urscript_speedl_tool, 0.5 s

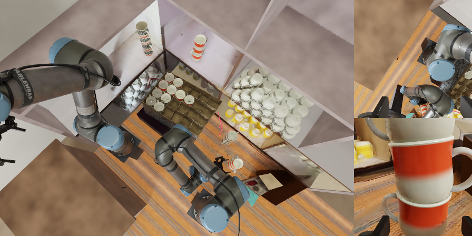R 404 1567 73, 96 24 11, 12 0 -99, 87. L -471 586 86, 17 98 -2, 11 0 99, 87. Camera 1603, 0 96 28, 100 0 0

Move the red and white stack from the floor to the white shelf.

speedl(in_tool([0.008, 0.000, 0.028, 0.02, 0.00, 0.00]), a=5) # right
rq_move(116) # right
speedl(in_tool([0.000, 0.000, 0.000, 0.00, 0.00, 0.00]), a=5) # left
rq_move(1) # left
